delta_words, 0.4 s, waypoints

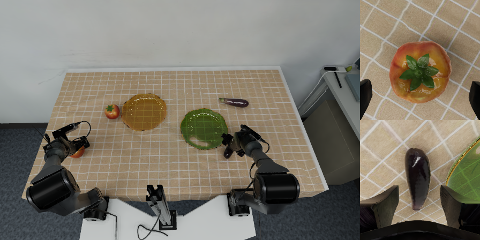R 253 889 405, 5 96 28, -79 -14 59, 58. L -487 876 384, -21 91 36, 85 -1 52, 102. Camera 954, 0 85 53, 100 0 0

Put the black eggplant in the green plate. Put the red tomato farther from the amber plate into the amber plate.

R right 3 down 43 away 13 tipaway 1 cw 1 close 1 L left 13 down 44 away 18 tipaway 0
